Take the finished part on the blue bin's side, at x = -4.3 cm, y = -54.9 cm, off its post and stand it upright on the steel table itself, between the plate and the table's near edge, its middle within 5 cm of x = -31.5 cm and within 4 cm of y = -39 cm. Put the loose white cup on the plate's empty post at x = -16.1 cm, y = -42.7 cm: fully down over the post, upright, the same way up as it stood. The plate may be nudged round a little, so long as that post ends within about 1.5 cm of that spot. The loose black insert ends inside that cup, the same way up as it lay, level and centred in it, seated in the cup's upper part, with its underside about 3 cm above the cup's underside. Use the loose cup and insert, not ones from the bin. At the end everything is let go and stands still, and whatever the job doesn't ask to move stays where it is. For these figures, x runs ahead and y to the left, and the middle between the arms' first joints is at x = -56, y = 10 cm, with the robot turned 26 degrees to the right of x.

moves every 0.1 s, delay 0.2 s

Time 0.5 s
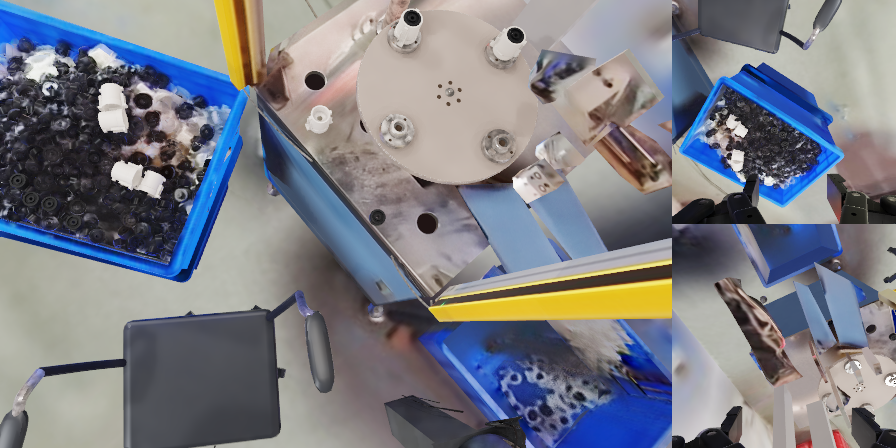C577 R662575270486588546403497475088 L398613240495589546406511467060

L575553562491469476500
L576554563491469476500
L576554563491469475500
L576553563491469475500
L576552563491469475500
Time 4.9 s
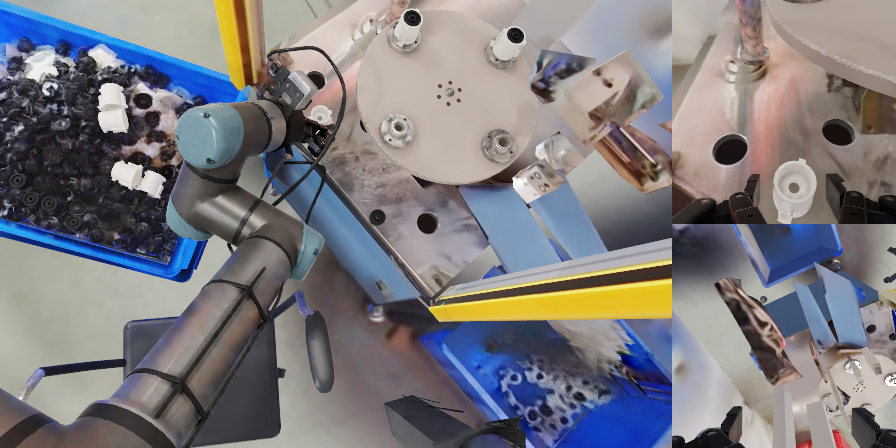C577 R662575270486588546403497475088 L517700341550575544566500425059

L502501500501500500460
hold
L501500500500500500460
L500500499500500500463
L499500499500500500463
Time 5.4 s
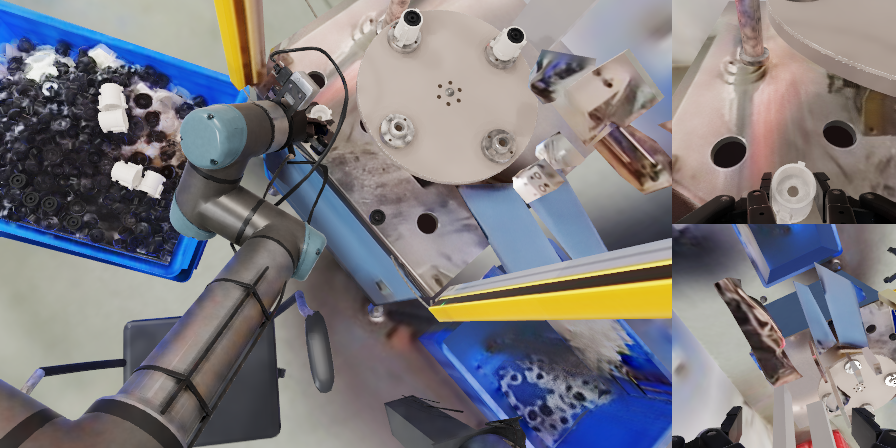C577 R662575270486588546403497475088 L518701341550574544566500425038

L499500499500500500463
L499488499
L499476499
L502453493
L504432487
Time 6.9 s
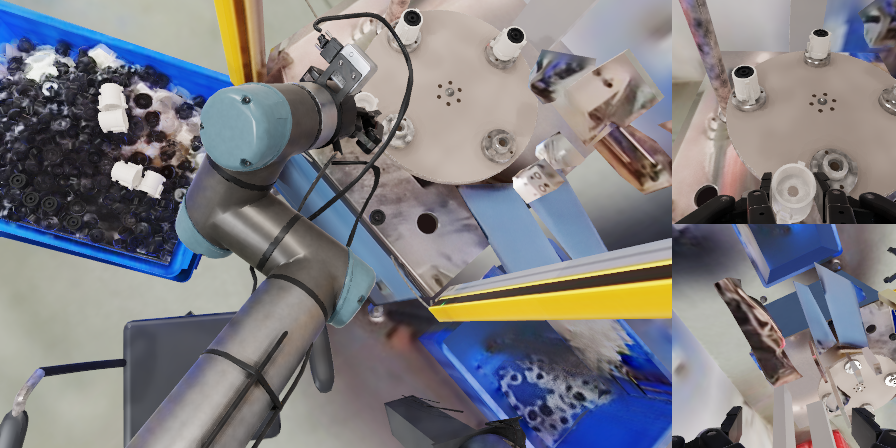C577 R662575270486588546403497475088 L535660327550574544566500425038

L528506496
L517505498
L509502499
L505500500
L502499501
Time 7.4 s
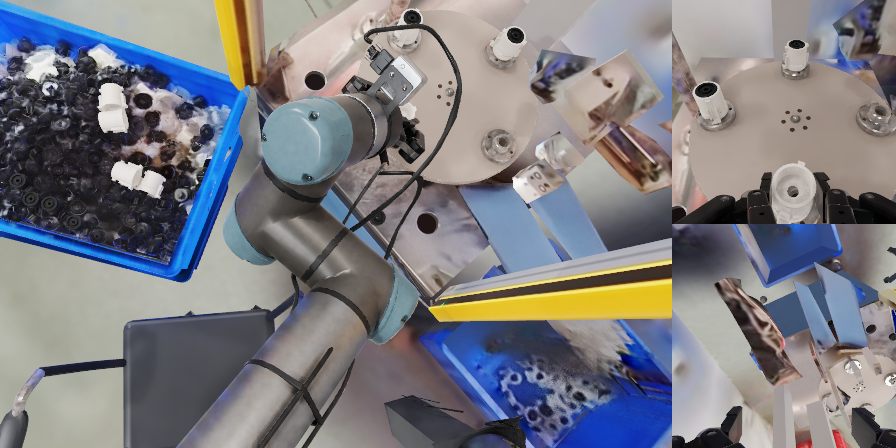C577 R662575270486588546403497475088 L546662325550574544566500425038

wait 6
L500501500
L500502499
L501503499
L501504499
L501505498
L501505498
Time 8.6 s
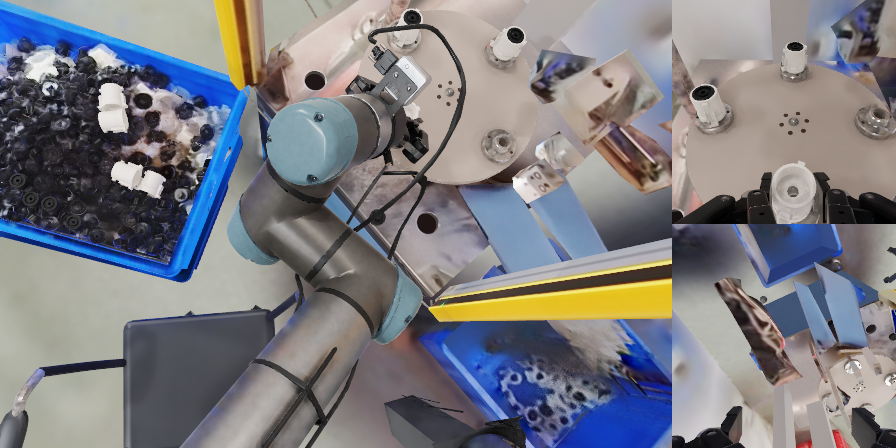C577 R662575270486588546403497475088 L546661325550574545566500425038

L501505499
L501505499
L501506499
L501506499
L501506499
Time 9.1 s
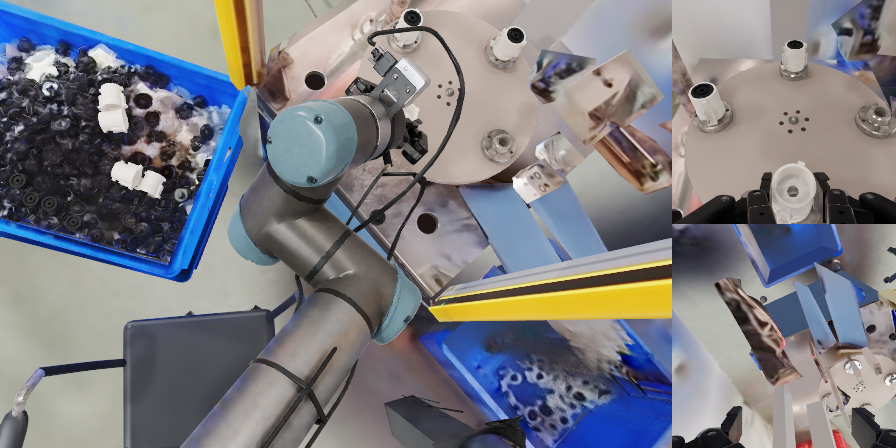C577 R662575270486588546403497475088 L546662325550574545566500425038

L501505499
L501505499
L501505499
L501506499
L501506498
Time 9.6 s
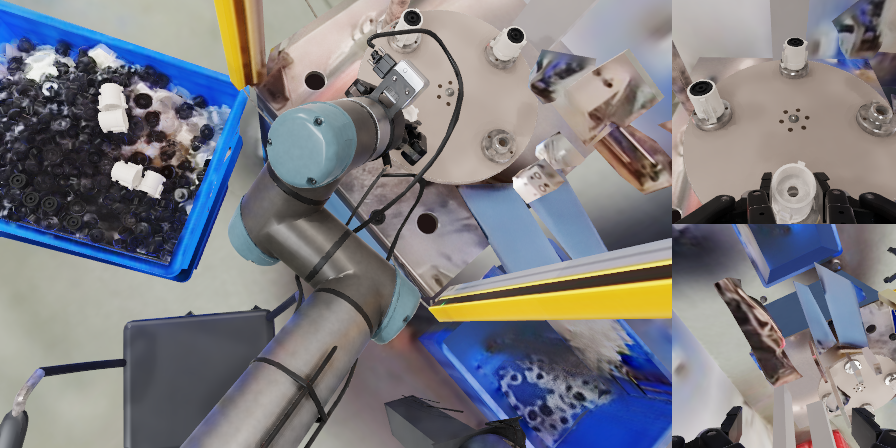C577 R662575270486588546403497475088 L546663325550574545566500425038

L501506498
L500506498
L500506499
L500505499
L500506499
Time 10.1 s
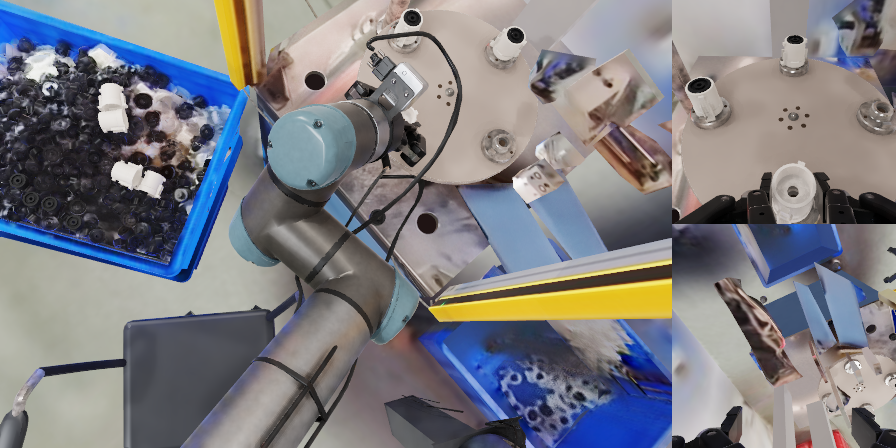C577 R662575270486588546403497475088 L546664325550574545566500425038

L500506499
L500507499
L500507499
L500507499
L500500500500500500490
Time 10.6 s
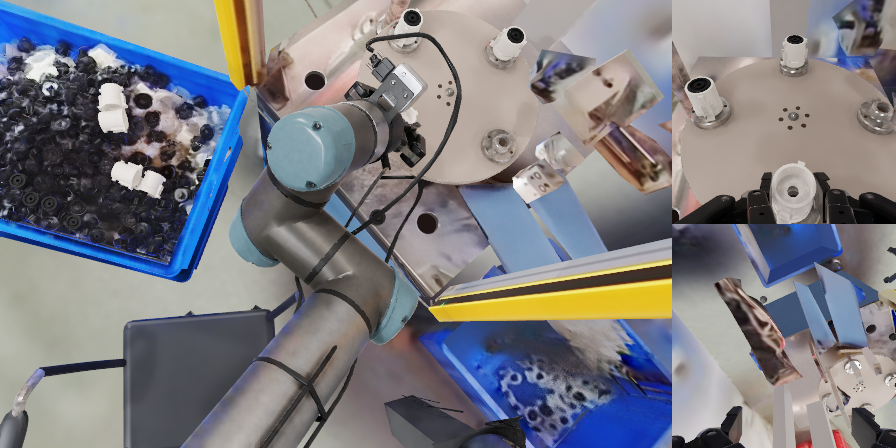C577 R662575270486588546403497475088 L547665325551574545566500425038

hold
hold
hold
L500499500
L500498500498500501490
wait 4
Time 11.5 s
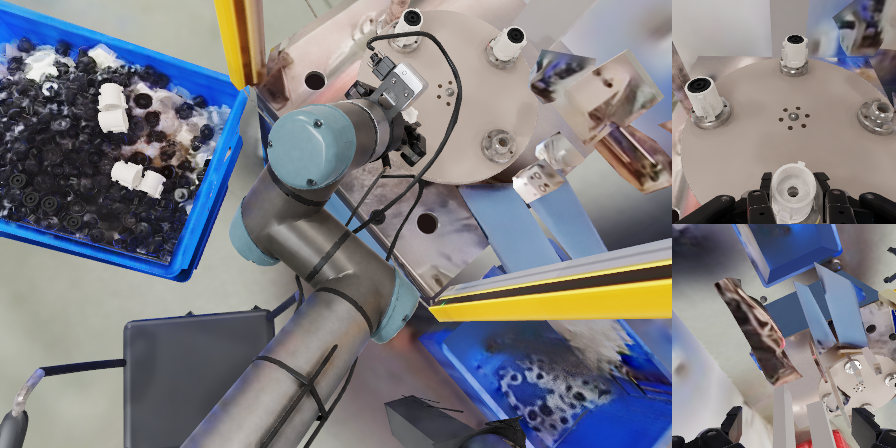C577 R662575270486588546403497475088 L547665325550574544566500425038

hold
hold
hold
hold
L500501499
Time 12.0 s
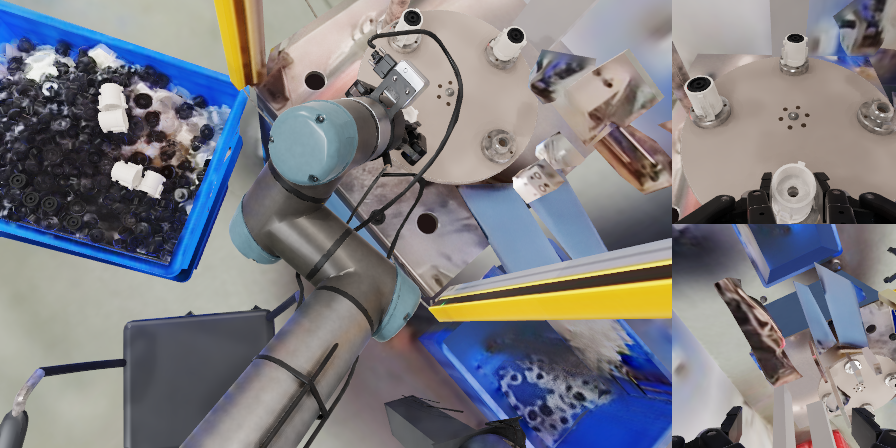C577 R662575270486588546403497475088 L547664325550575544566500425038

hold
L500502498
L500503498
L501504498
L501504498
L501505498
L501506498
L501507499
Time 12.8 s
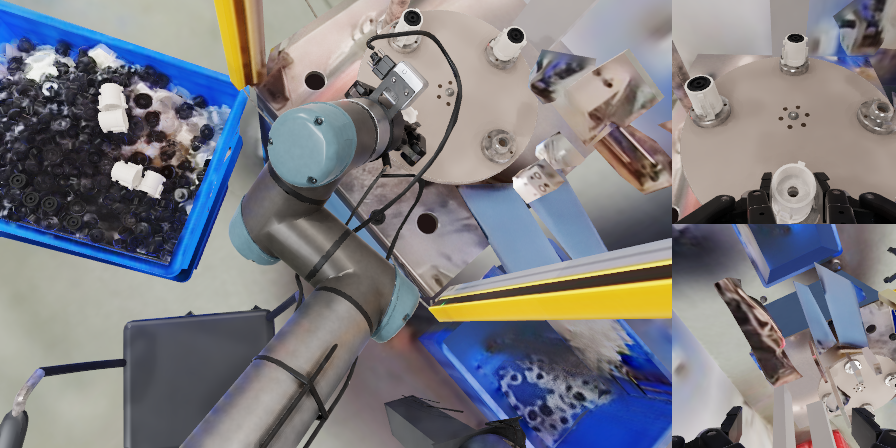C577 R662575270486588546403497475088 L546665325550574544566500425038

L501507499
L501507499
L500507499
L500507498
L500507498
L500507498
L500507498
L500507498
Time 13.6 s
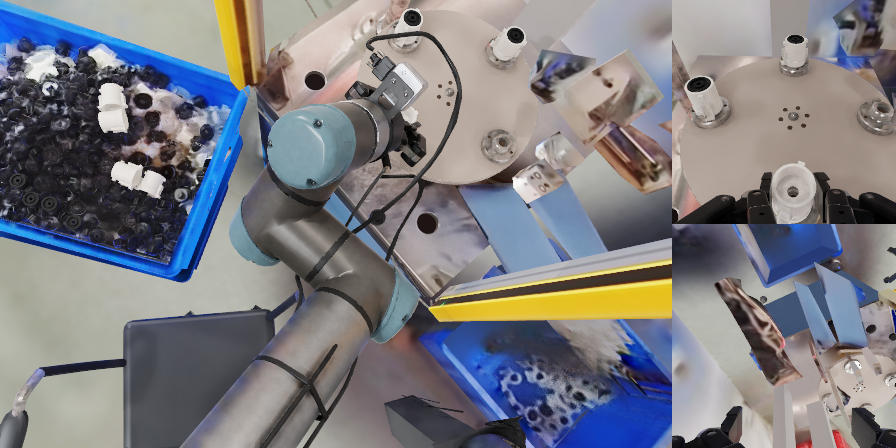C577 R662575270486588546403497475088 L547665325551574544566500425038

L500506498
L500507498
L500508498
L500509498
L500509498
L500509498
L500509500
L500509500
L500509500
L500509500
L500508499
L499508499
L499508499
L499508499
L499508499
L499508499
L499508499
L499508498
L499508498
L499508498
L498508498
L498508499
L498508499
L498508499
L499508499
L499508499
L499508499
L500507499
L500507498
L500507498
L500507497
L499507497
L499507497
L498507497
L498507497
L497507498
L497507498
L497507499
L497507499
L497507500
L498507501
L498507501
L498507501
L499507502
L499508501
L500508501
L501508500
L501508500
L501508499
L501508498
L501508498
L501508497
L501508497
L501508496
L501508496
L500508495
L500507496
L499507496
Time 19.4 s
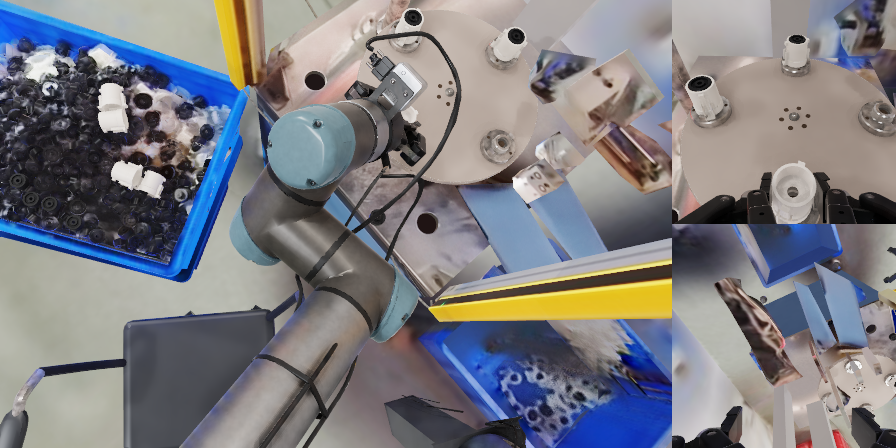C577 R662575270486588546403497475088 L547665325551574545566500425038

L498507497
L498507498
L497507498
L497507499
L497507499
L497507500
L498507501
L498507501
L498507502
L499507502
L500507501
L500507501
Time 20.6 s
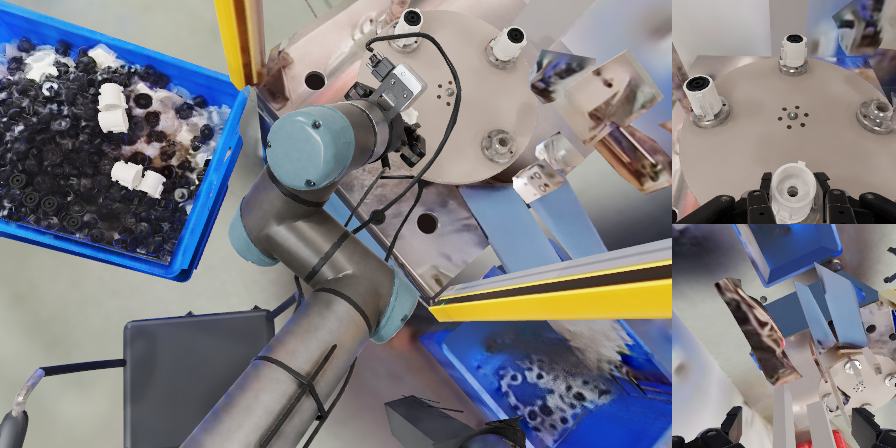C577 R662575270486588546403497475088 L546665325551574544566500425038

L501507500
L501508499
L501508499
L501508498
L501507498
L501507497
L501507496
L501507496
L500507496
L500507496
L499507496
L498507497
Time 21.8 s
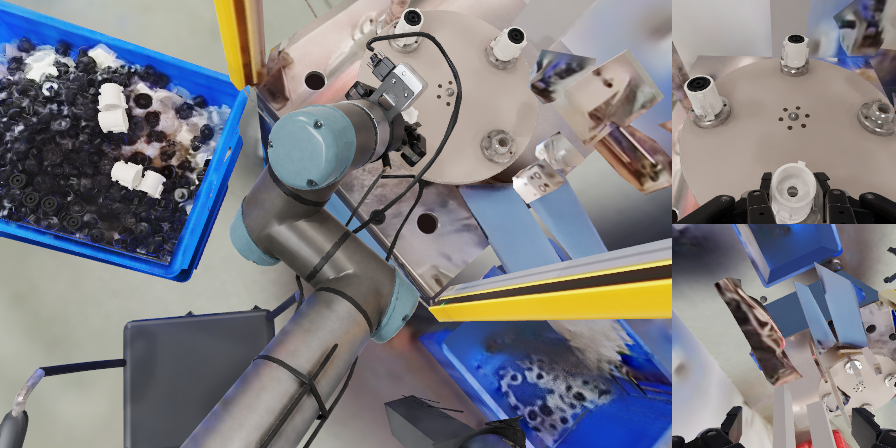C577 R662575270486588546403497475088 L547665325551574545566500425038

L498507497
L497507498
L497507499
L498507499
L498507500
L498507501
L498507501
L498507502
L499507502
L499507502
L500507501
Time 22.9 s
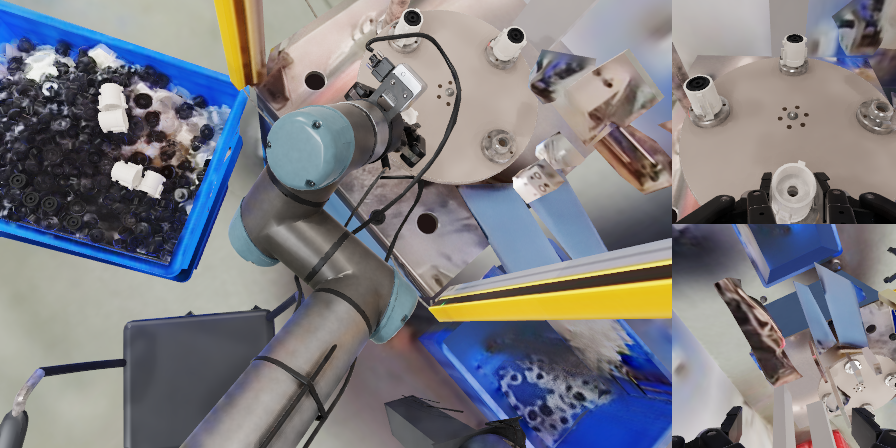C577 R662575270486588546403497475088 L547665325551574544566500425038

L501507500
L501507499
L501507499
L501507498
L501507498
L501507497
L501508497
L501508496
L501508496
L500507496
L500507496
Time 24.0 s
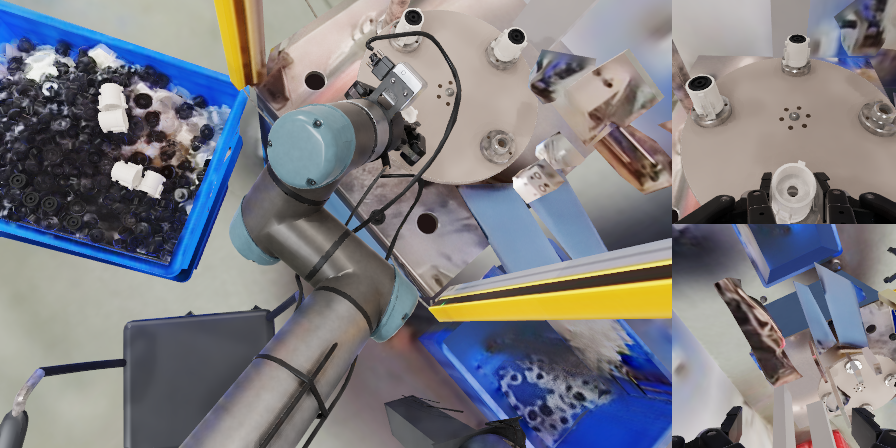C577 R662575270486588546403497475088 L547665325551574545566500425038

L499507496
L498507497
L498507497
L498507498
L498507499
L498507499
L498507500
L498507501
L498507501
L499507501
L499507502
L500507501
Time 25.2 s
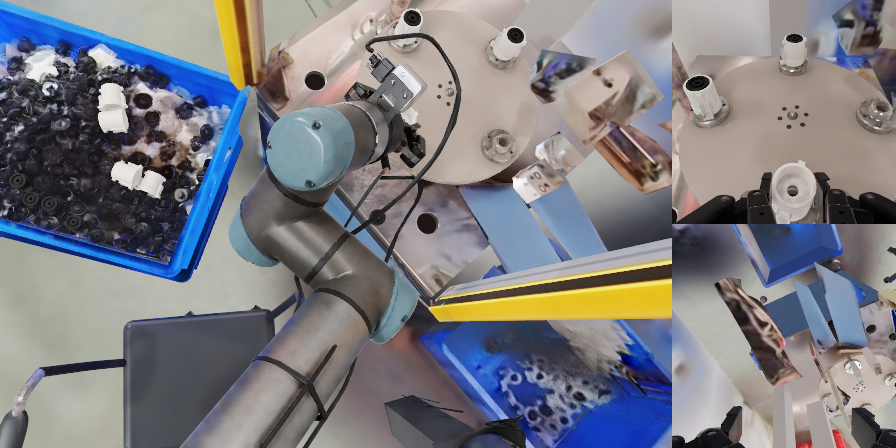C577 R662575270486588546403497475088 L547665325551574544566500425038

L501507501
L501507500
L501507499
L501507499
L501507498
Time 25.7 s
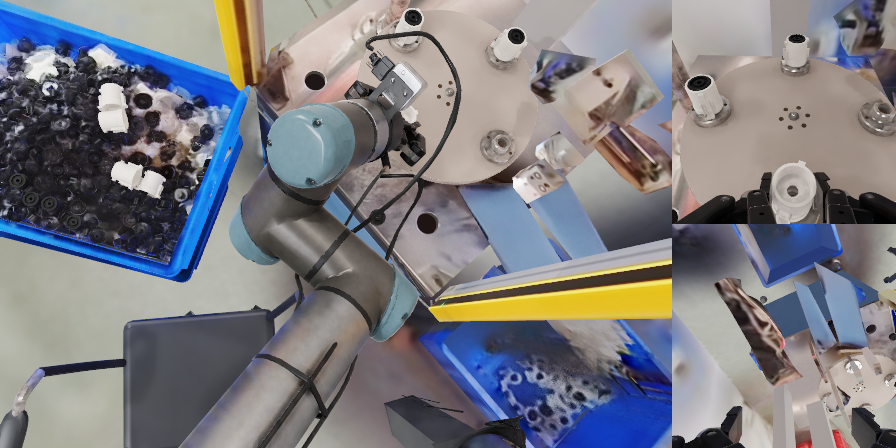C577 R662575270486588546403497475088 L547665325551574544566500425038

L501507498
L501507497
L501507497
L501507496
L500507496
L500507496
L499507496
L498507497
L498507497
L498507498
L498507499
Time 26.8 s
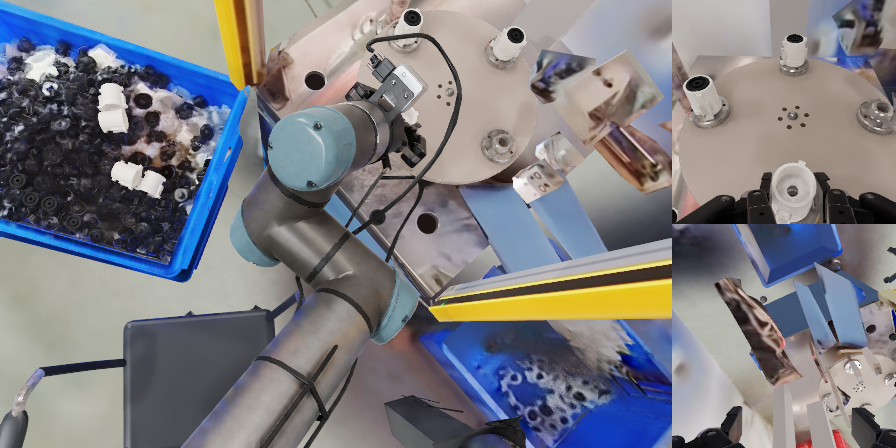C577 R662575270486588546403497475088 L547665325551574545566500425038

L498507499
L498507500
L498507500
L498507501
L498507501
L499507502
L499507502
L500507501
L501507500
L501507500
L501507499
L501507498
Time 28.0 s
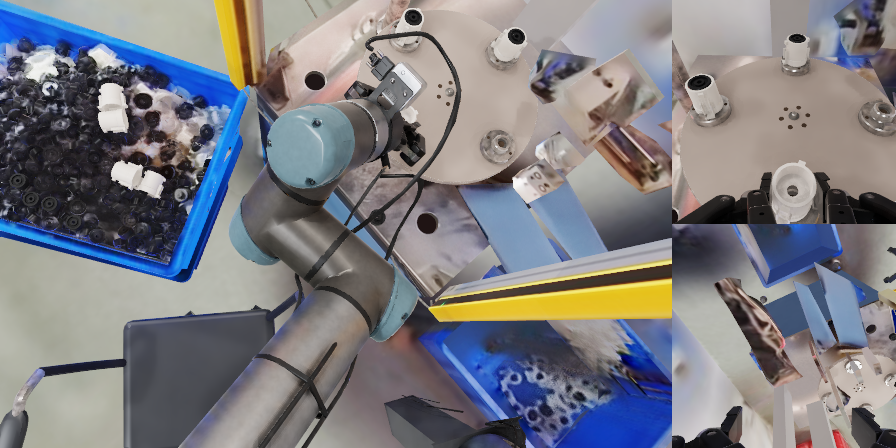C577 R662575270486588546403497475088 L547665325551574544566500425038

L501507498
L501507497
L501507497
L501507496
L500507496
L500507496
L499507496
L499506497
L500504500
L500504500
L500505500
L500506500
L500506500
L500506500
L500507499
L500507499
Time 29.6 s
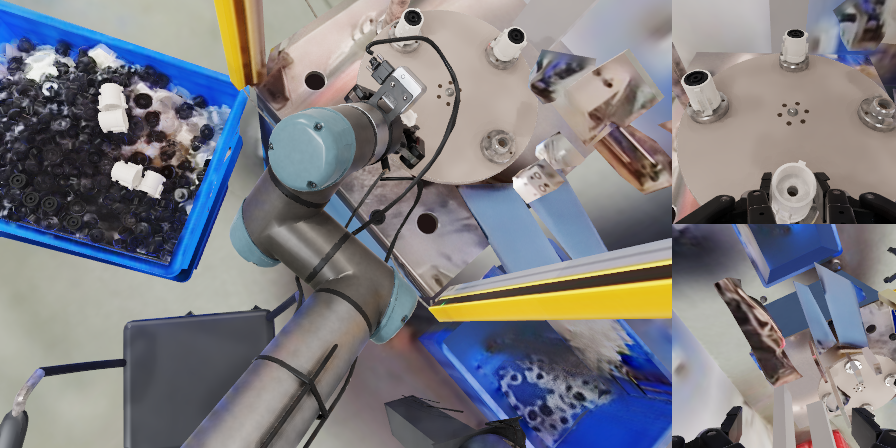C577 R662575270486588546403497475088 L547667325550574544566500425038

L500508499
L499508498
L499509498
L499510498
L499510498
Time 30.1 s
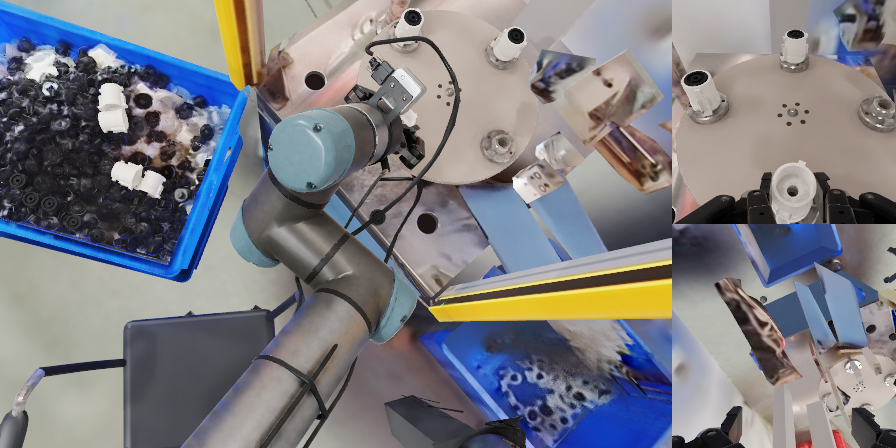C577 R662575270486588546403497475088 L547667325551574544566500425038

L499510498
L499510498
L499510498
L499509498
L499509498
L499509498
L499509498
L499509498
L499509498
L499509498
L499509498
L499509498
L499509498
L499509498
L499508498
L499508498
L500500500500500500490
hold
L500499500
L500499500
L500498500
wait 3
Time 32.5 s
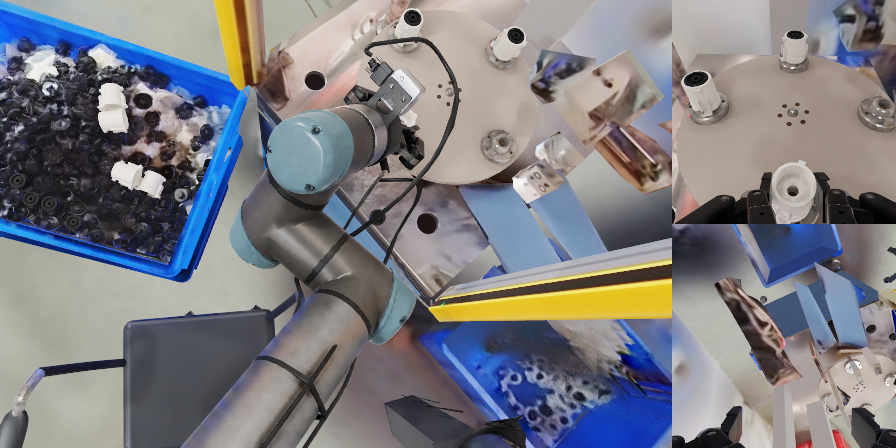C577 R662575270486588546403497475088 L547667325551574545566500425038

hold
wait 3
L500500500500500500521
L500500500500500500521
L500500500500500500521
L500500500500500500521
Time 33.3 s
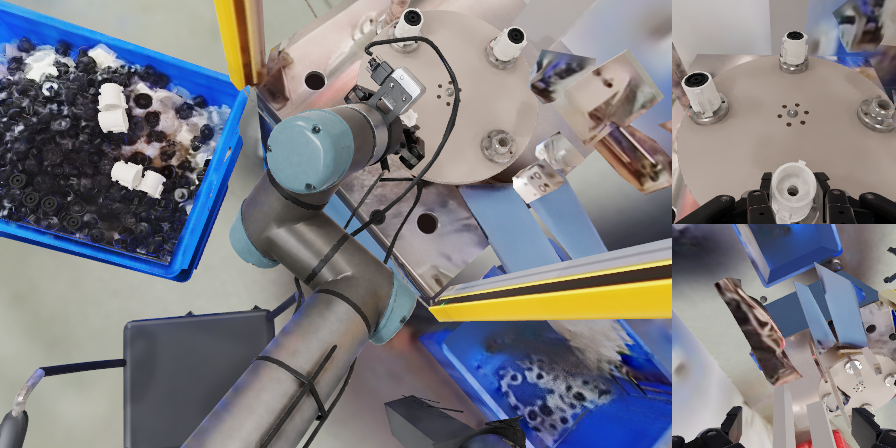C577 R662575270486588546403497475088 L547666325551574545566500425038

L500500500500500500518
hold
hold
hold
L492488493
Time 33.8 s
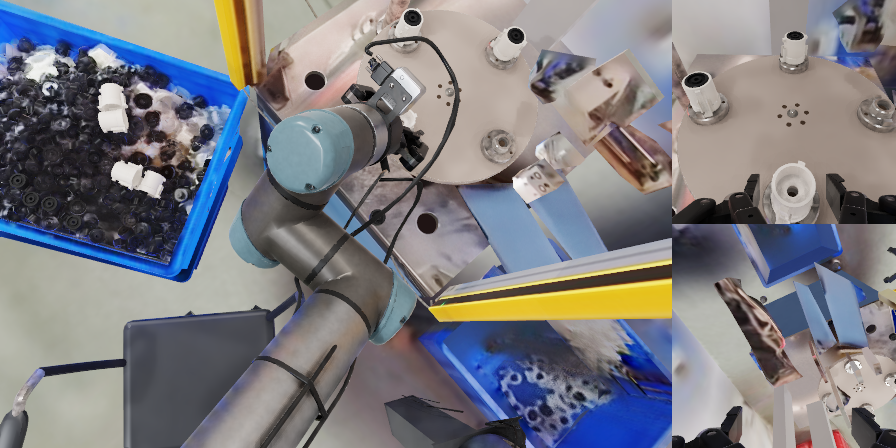C577 R662575270486588546403497475088 L547666325551574545566500425059

L484477486
L478483473
L475492461
L479519452
L484542445
L489561441
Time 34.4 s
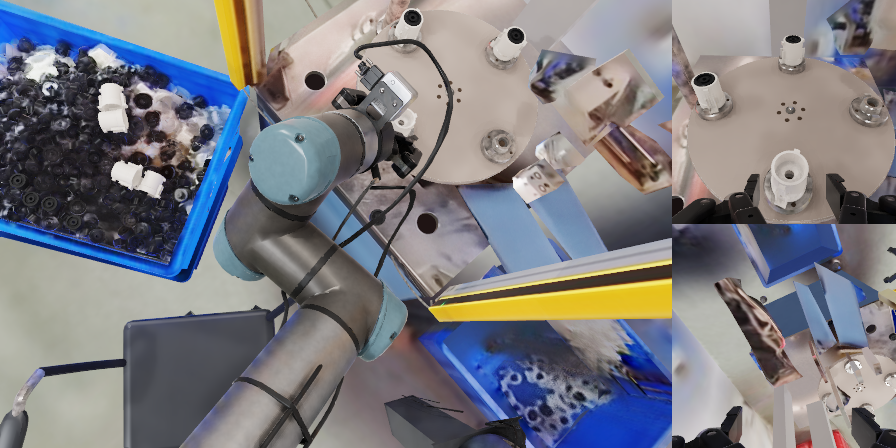C577 R662575270486588546403497475088 L541662318551574545566500425059

L492573438499500501500
L493575440
L494573442
L495562452
L496552461
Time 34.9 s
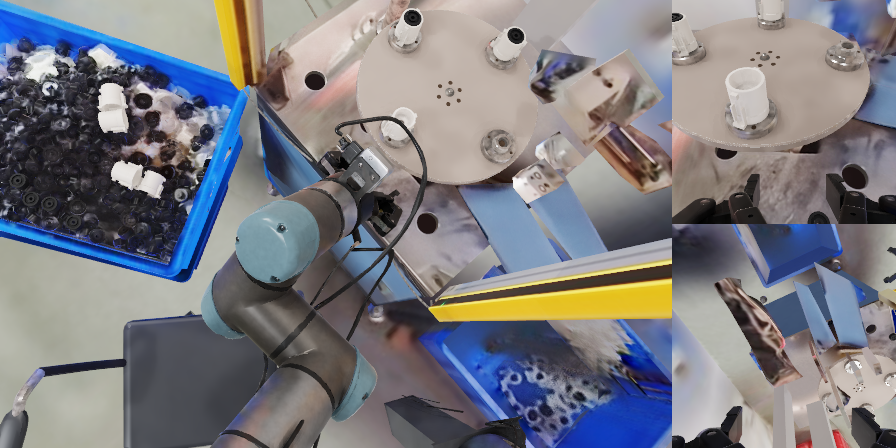C577 R662575270486588546403497475088 L539681301551574544566500425059

L497536474
L498523484
L499513491
L499508495
L500505497
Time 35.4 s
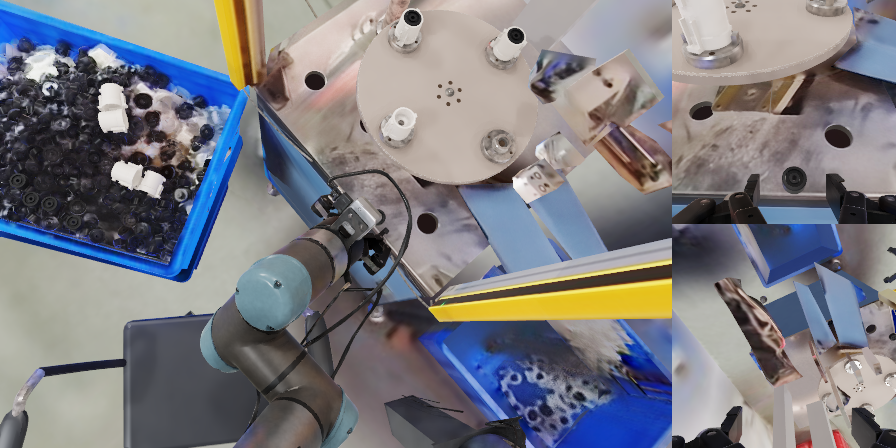C577 R662575270486588546403497475088 L538692292551574544566500425059

L500502499
hold
L500499501
L500498502
L500498502
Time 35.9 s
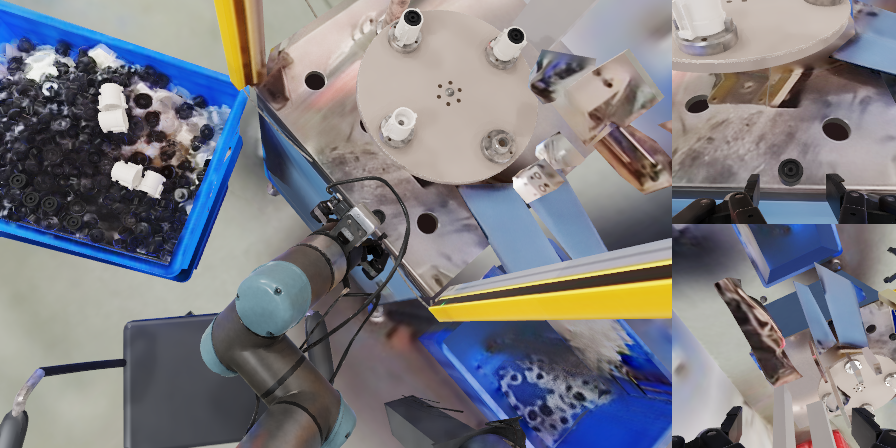C577 R662575270486588546403497475088 L537694291550574544566500425059

L500498502
L500498502
hold
hold
hold
hold
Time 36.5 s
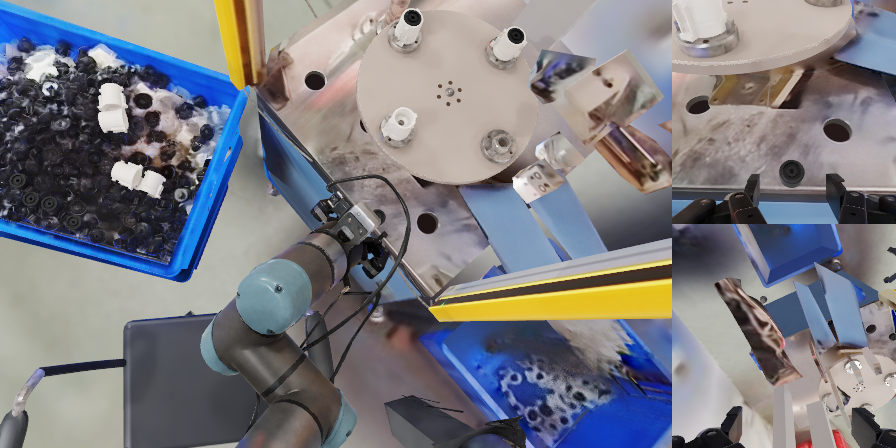C577 R662575270486588546403497475088 L537694291550574544566500425059

hold
L508509505
L515519510
L520526514
L522531516
L519527514
L515522511
L510515507
L506510504
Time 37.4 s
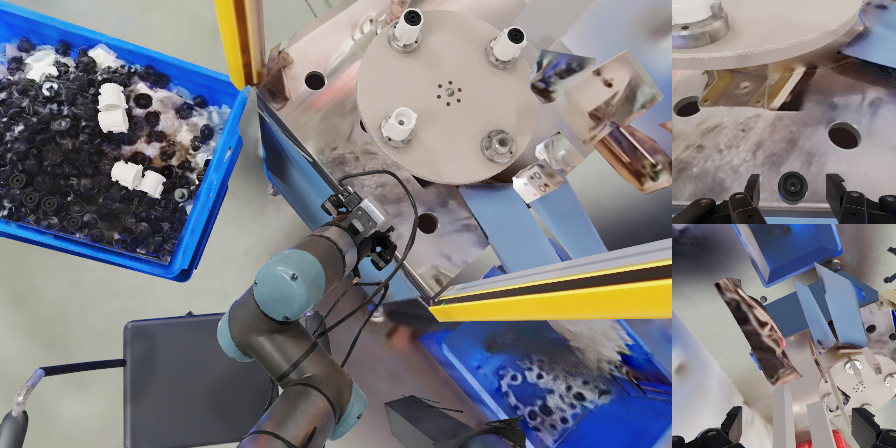C577 R662575270486588546403497475088 L542700295550574544566500425059

L504506502500500501460
L502504501500500501460
L501502500500500501460
hold
L500501499500500500460
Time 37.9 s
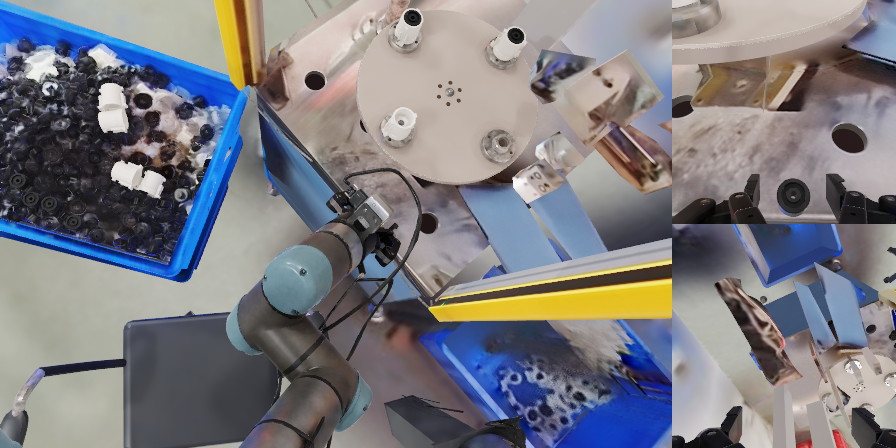C577 R662575270486588546403497475088 L544703297550574544566500425053

L500500499500500500470
L499500499500500500473
L499500499500500500473
L499488500500500500473
L499475500
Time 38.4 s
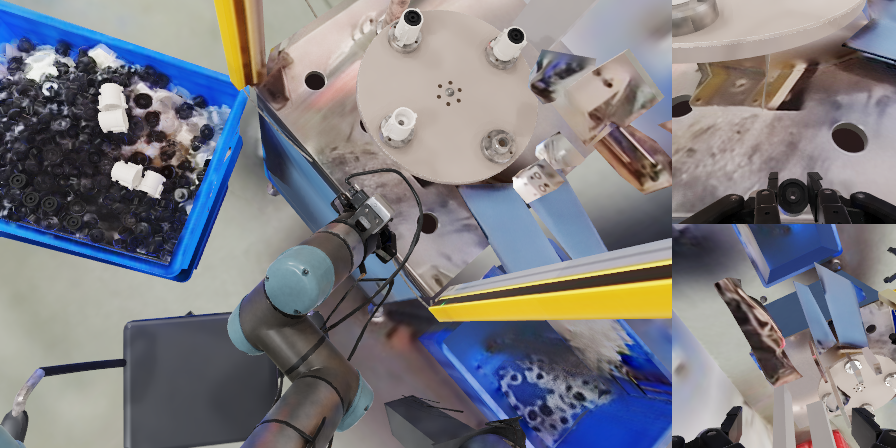C577 R662575270486588546403497475088 L545703297550575544566500425028

L498452505
L497430510
L495411516
L492398521
L492391525
L491388528
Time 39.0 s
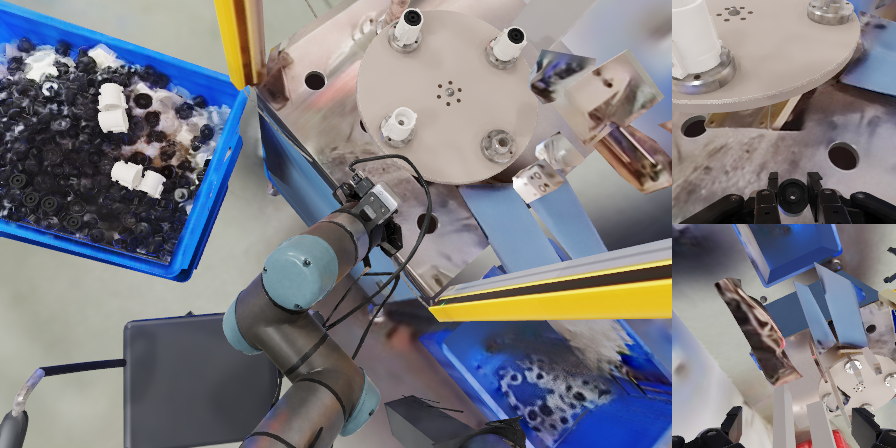C577 R662575270486588546403497475088 L544686299550575544566500425028

L498405541
L504422554
L510449561
L514470564
L513490554
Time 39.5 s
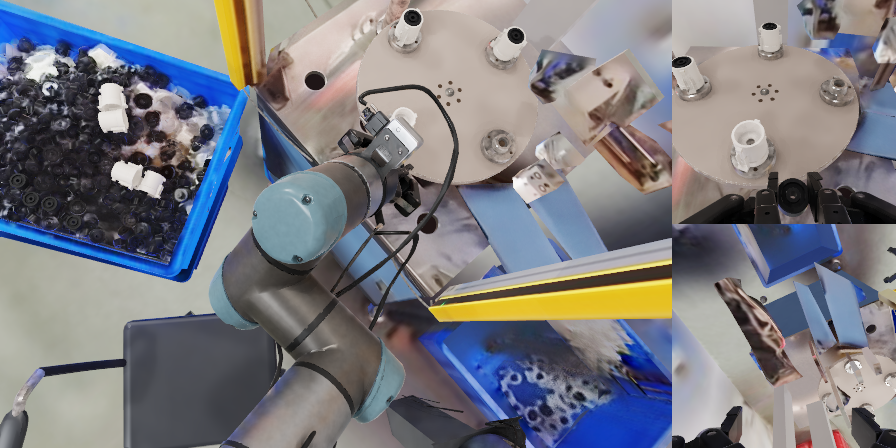C577 R662575270486588546403497475088 L543660309550575544566500425028

L510501543
L507504529
L504504518
L502502510
L500501505
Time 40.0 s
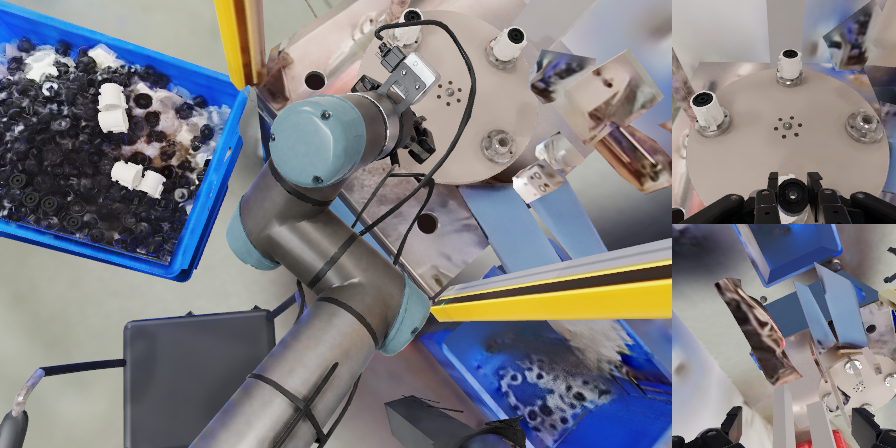C577 R662575270486588546403497475088 L547656323550575544566500425028

L500500503
L499499502
hold
hold
hold
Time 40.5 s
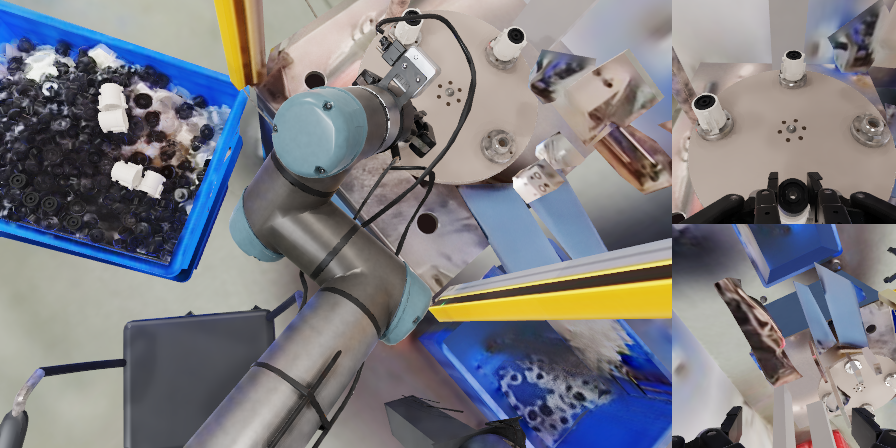C577 R662575270486588546403497475088 L547657325550575544566500425028

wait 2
L500501499
L500502499
L500503499
L501503499
L501503500
L501503500
L501504500
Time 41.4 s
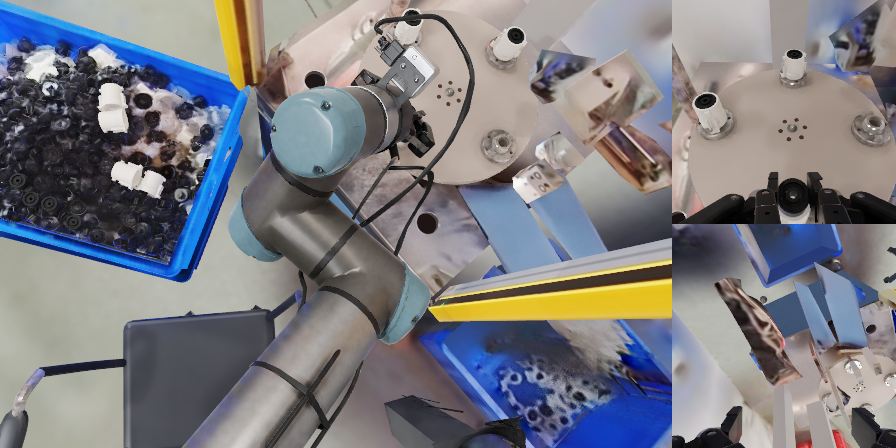C577 R662575270486588546403497475088 L547657325550575544566500425028

L501505500
L501506500
L501506500
L501506500
L501506500
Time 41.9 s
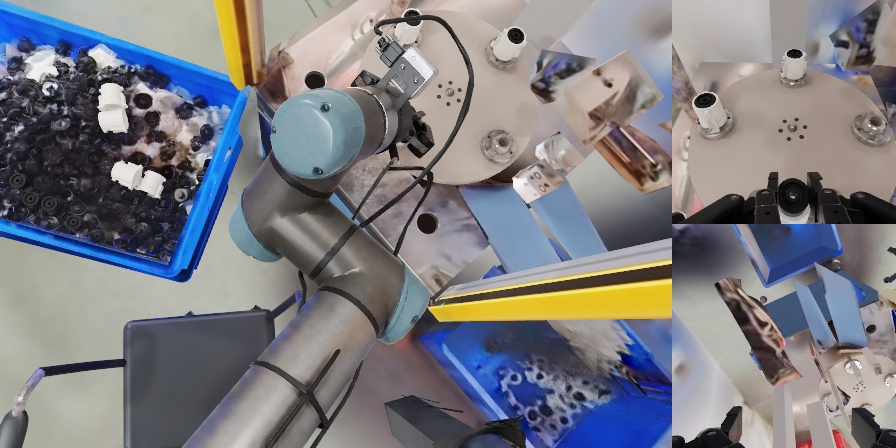C577 R662575270486588546403497475088 L547658325550574544566500425028

L500505500
L500505500
L500505500
L500506500
L501506500
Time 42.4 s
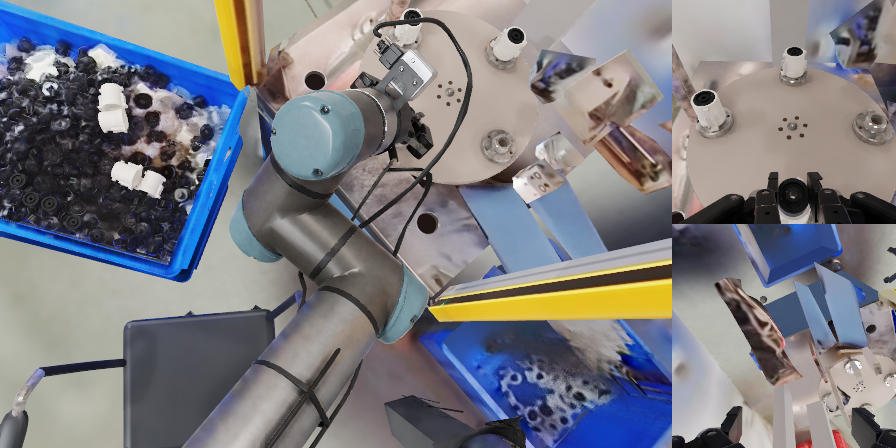C577 R662575270486588546403497475088 L547659325550574544566500425028

L501505500
L501504500
L501503500
L500502500
L500502500
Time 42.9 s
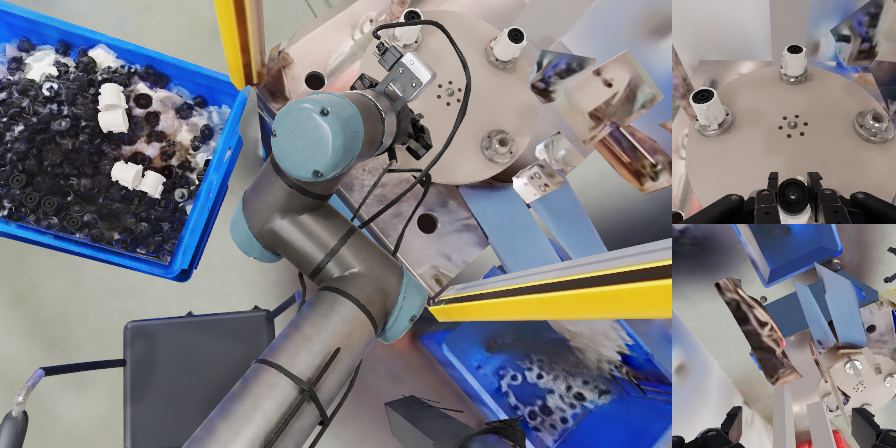C577 R662575270486588546403497475088 L547660325550575544566500425028

hold
hold
L500500499500500500531
L500500499500500500531
L500499500500500500531
L500499500500500500531
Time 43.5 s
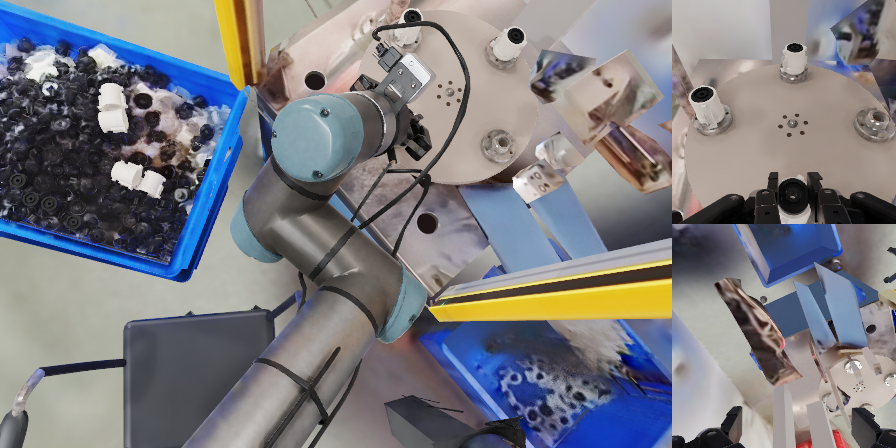C577 R662575270486588546403497475088 L547660325550575544566500425028

L500499500500500500524
L500499500500500500509
hold
hold
hold
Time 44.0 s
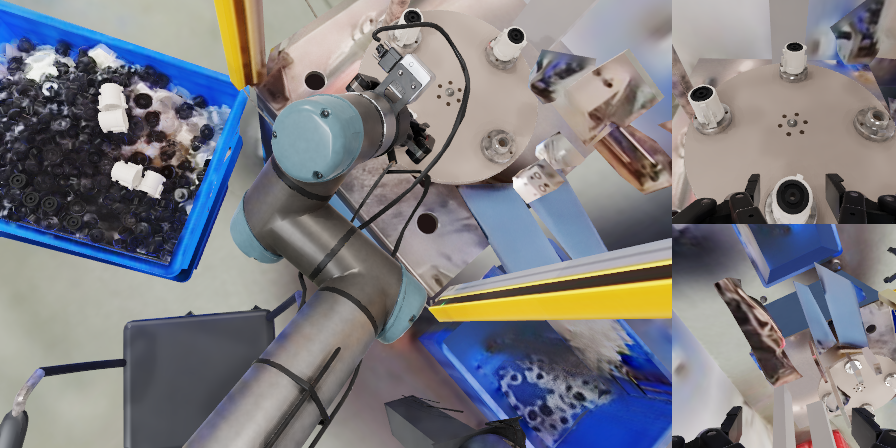C577 R662575270486588546403497475088 L547661325550575544566500425058

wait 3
L500485501
L500472503
L500471518500497500500
L499474534500494500500
L498483557500490500500
L497495575500487500500
L497501583500485500500
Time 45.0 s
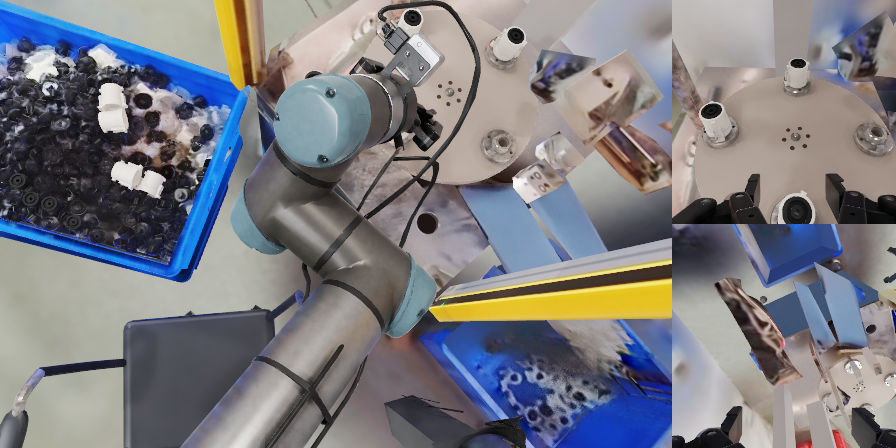C577 R662575270486588546403497475088 L548653329549574545567500426058

L496505587500485500500
L496506574500487500500
L496507562499489500500
L497506541499493500500
L498506526499495500500
